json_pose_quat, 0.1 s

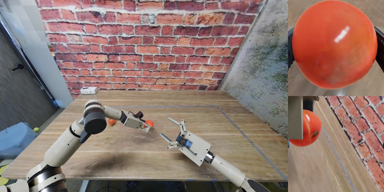R 555 -102 156, 76 65 -9, 48 -46 74, 75. L 611 -32 90, 27 -69 -67, -83 -52 19, 56. Base. Camera 254 -1 538, 82 0 -57, -1 -100 0
{"right": {"position": [0.555, -0.102, 0.156], "rotation": [0.046, 0.528, 0.516, 0.673], "gripper": 0.075}, "left": {"position": [0.611, -0.032, 0.090], "rotation": [0.269, 0.817, -0.411, 0.301], "gripper": 0.056}, "base": [0.000, 0.000, 0.000]}

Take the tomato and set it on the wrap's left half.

{"right": {"rotation": [0.046, 0.528, 0.516, 0.674], "gripper": 0.076}, "left": {"position": [0.620, 0.041, 0.040], "rotation": [0.189, 0.867, -0.404, 0.221], "gripper": 0.044}}
